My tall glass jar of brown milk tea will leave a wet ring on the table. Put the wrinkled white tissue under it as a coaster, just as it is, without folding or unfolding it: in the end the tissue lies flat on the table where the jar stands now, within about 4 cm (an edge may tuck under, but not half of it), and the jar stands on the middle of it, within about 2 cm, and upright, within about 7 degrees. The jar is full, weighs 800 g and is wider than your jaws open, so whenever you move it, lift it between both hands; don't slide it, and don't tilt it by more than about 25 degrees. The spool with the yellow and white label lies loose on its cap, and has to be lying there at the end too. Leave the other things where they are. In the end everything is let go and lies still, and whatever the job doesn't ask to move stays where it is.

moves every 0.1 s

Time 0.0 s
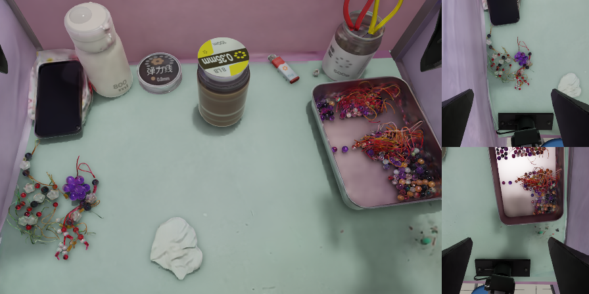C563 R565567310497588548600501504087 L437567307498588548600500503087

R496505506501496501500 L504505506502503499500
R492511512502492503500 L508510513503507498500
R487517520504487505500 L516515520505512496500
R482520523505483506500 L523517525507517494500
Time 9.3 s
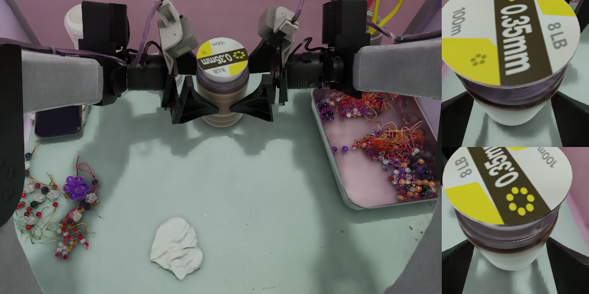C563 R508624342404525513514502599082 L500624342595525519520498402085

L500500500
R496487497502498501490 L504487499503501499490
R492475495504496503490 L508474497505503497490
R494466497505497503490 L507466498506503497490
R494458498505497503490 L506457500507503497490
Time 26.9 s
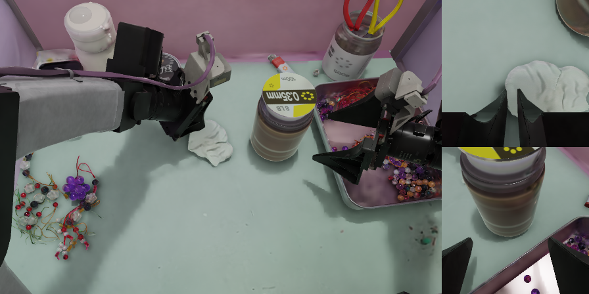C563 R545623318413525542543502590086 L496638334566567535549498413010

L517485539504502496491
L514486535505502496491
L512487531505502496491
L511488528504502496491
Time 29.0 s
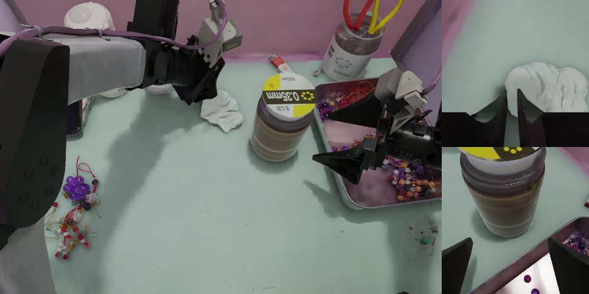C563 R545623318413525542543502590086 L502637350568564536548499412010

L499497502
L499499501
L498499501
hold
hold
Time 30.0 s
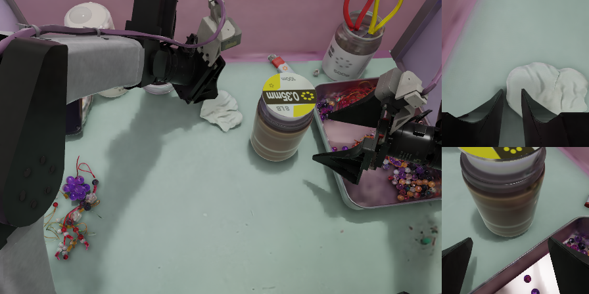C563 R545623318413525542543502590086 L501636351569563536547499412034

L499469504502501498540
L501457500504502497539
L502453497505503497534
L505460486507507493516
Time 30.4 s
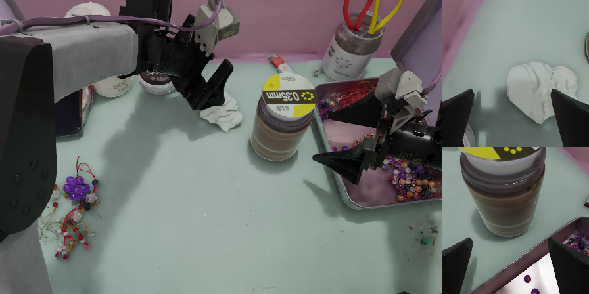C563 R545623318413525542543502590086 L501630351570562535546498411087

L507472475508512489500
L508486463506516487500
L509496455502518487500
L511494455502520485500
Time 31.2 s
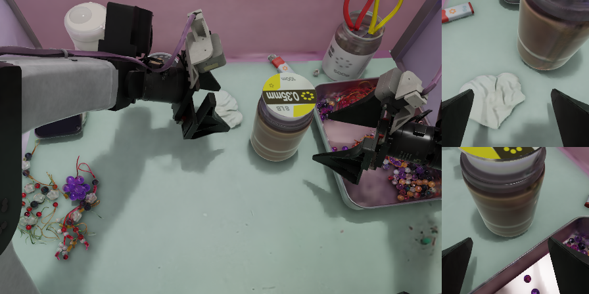C563 R545623318413525542543502590086 L506625332592537514516498401087

R498500500 L513489471502513489500
R496500500 L515490476502511491500
R496500499 L517493476500510493500
R494501496 L516497476498509494500
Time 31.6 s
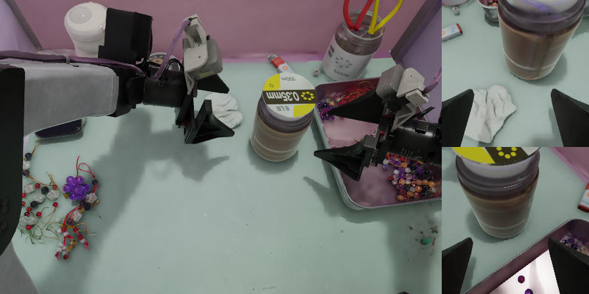C563 R546622320413525543544498590086 L509623330596528508507501400087

R493504494497499501500 L516500476497509495500
R491505493496499502500 L515503478496507497500
R491505493496499501500 L514506481495505499500
R490505493496499501500 L514508483495504500500
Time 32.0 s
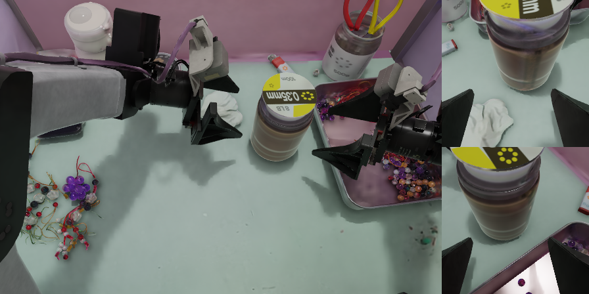C563 R545622320413525542543498590086 L512621328597525503502504400087

R490505493496499501500 L514510484494504500500
R491506493496499501500 L512511485494503500500
R493506493496500501500 L509511486493503501500
R495506493496500501500 L506511486493502501500
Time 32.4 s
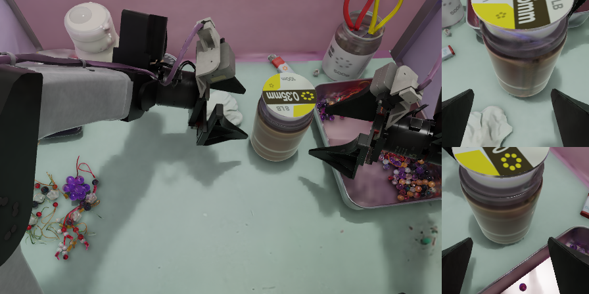C563 R544622320412524542543498590086 L514621328597524502501504400087

R495506493496500501500 L505510487493502501500
R496506493496500501500 L506509488494502501500
R496506493496500501500 L506509488494502501500
R497505495 L504508489495502501500
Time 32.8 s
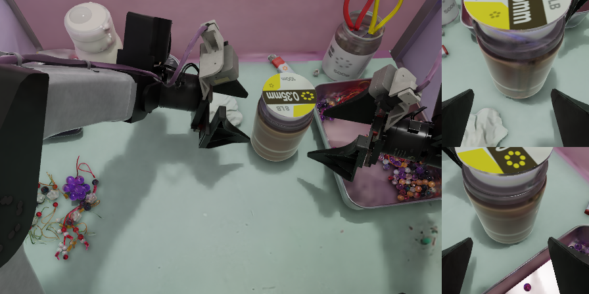C563 R543622319412525541543501590086 L516622326597525500500502400087

R498504496 L501506491496501501500
R499502498 L500504494
L500503496
L500501498
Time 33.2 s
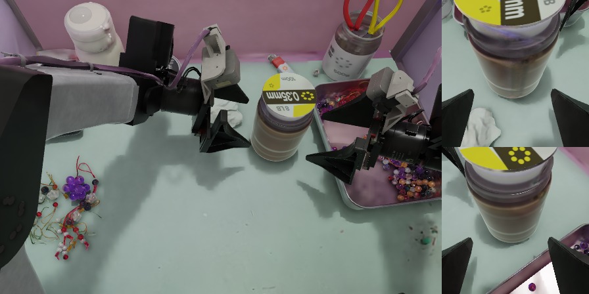C563 R542623318412525541543502590086 L516623325597525499499499400087

hold
hold
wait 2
R494500503501499500500 L505500500
R488500506501498500500 L511500501501501500500
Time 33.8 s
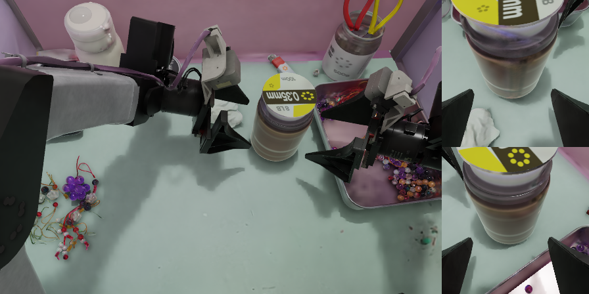C563 R542623320412525541542498591086 L516623324597525498498499400087

R484500505498498501500 L515500501
R485501503495499502500 L515500503500501500500
R487501502494499502500 L512499505
R490502501494500502500 L510498508
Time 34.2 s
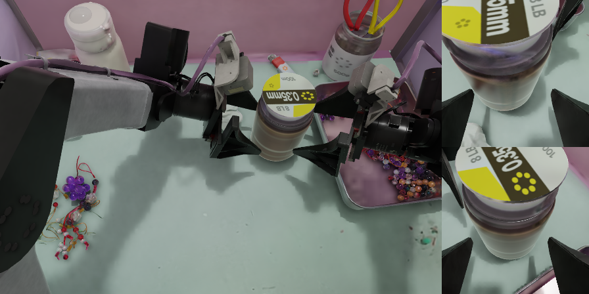C563 R537623322411524538539497592086 L521624322597524495495497400087

R492502502495500501500 L509495510
R493502502495500501500 L509495510502499501500
R493502502496500501500 L511495510
R493502503 L512495509
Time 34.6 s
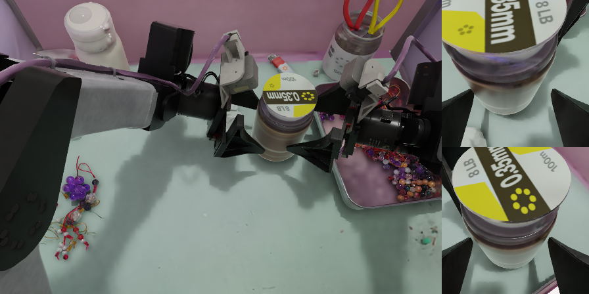C563 R534622323410524537538498593086 L522625323597525495496496400087

R495503502497500501500 L511494508
R497504500496500501500 L509494508
R499504500497501500500 L507494508
R500504500 L507493508503500499500
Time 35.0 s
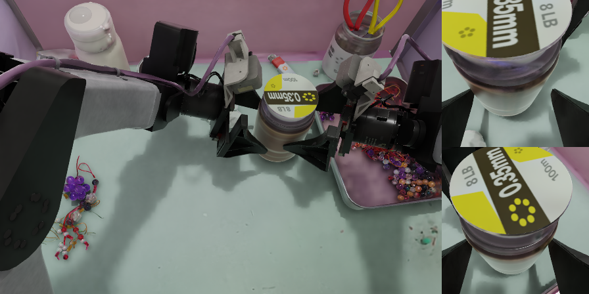C563 R533622323410524537538499593086 L523625323597526495496496400087

R500504500 L507493508503500499500
R501504500 L506493507503500499500
R501503500 L504493506
R500503500 L502494505
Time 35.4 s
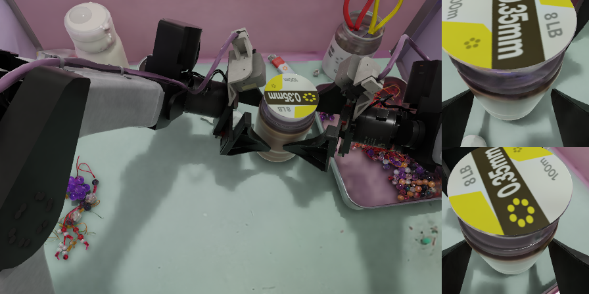C563 R533622323410525537538500592086 L525624324597525495495497400087

R500503500 L501496504
R500502500 L500498503
R500502500 L499499502
R500502500 L499500502
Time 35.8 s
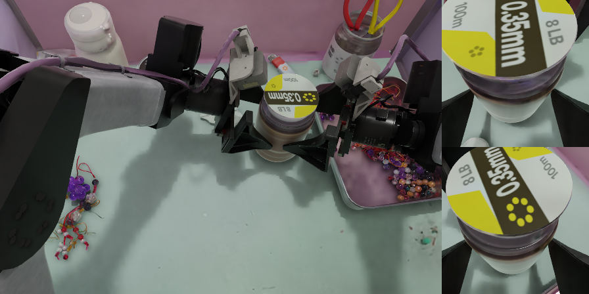C563 R533623323411525537538501592086 L525623324597525495495498400087

L499500502
L499500502
hold
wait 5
R500500500500500500484 L499500501500500500483
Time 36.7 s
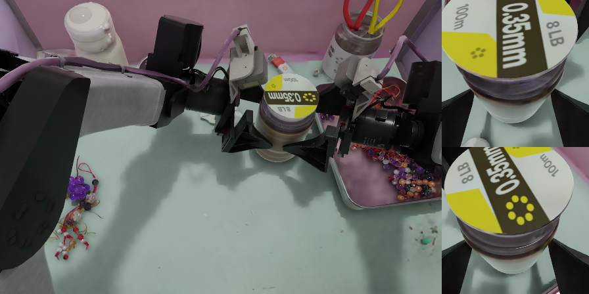C563 R533623323411525537538501592086 L525623324597525495495499400085

R500500500500500500484 L499501500500500500483
R500500500500499500486 L499501500500500500488
R500500500500499500486 L500501500500500500488
R500499500500500500486 L500501500500500500488
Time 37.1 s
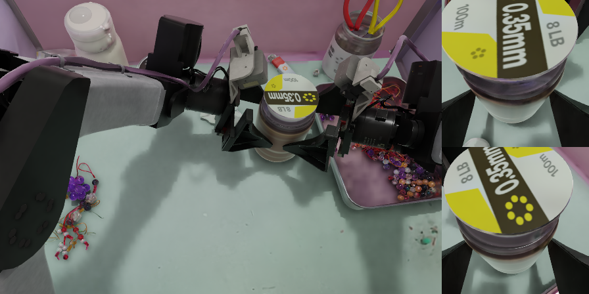C563 R533623323411525537538501592085 L525623324597525495495499400083

hold
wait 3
R498487502503498501490 L504488497502502499490
R495474505506497502490 L507475495504504497490
R496465506507497502490 L505466498505503497490
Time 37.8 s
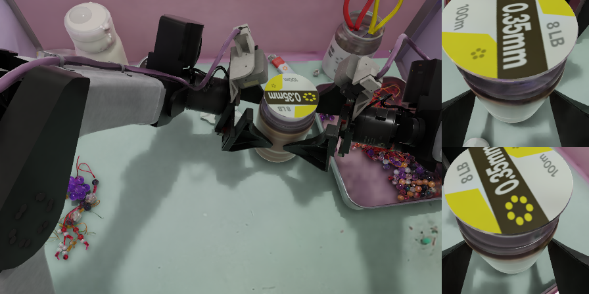C563 R533623323411526536538502592085 L525623324597525494495497400083

R496459505508497502490 L505457499506503496490
R496455504508497502490 L504454500507502496490
R496451505510497503490 L503451501508501496490
R490453511510494504490 L494450509509499496490
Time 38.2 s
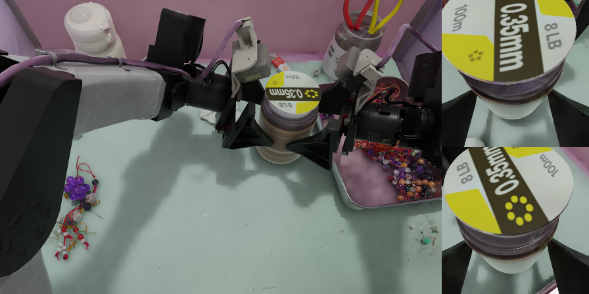C563 R533620322412531537540506591085 L525620323596526493495493400080

R484456515509493505490 L486450515509496496491
R475462522510490505490 L478460517508494496491
R469467525510488505490 L471470518506493497490
R466473526508487506490 L468476519505492497490
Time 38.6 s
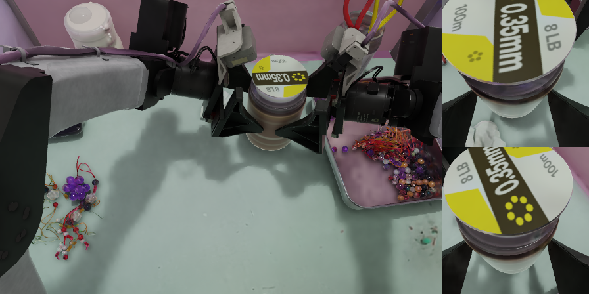C563 R527617327410531531535505594085 L519617328596527500502494400079

R465475526507487506490 L468478519505492497490
R465474525507487506490 L468479520505492497490
R465475524507487505490 L468481521505492498490
R465477523506487506490 L469482522506492498490
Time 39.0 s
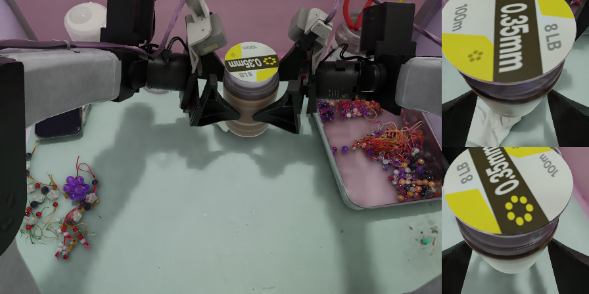C563 R517618335407531522525506597085 L509618335596527510512493401079

R466478522506487506490 L470483524506492498490
R476477516506490506490 L479482518506495498490
R481482512507492506490 L486490512505497497490
R485486510507493506490 L490496508505498498490
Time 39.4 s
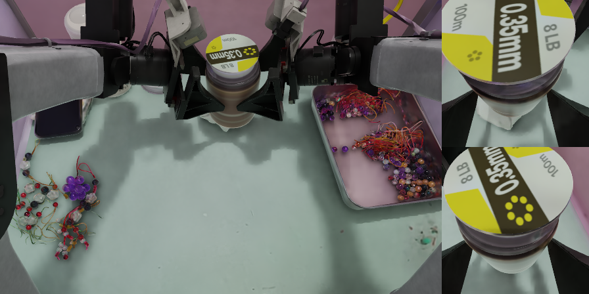C563 R511619340406531517519505598085 L503619339595528517519494402078

R486488509507493506490 L490497506504498498490
R487491503505493506490 L492498502503499498490
R490490501505494506490 L495496501504500498504
R492490500505495506490 L496494500504501498500
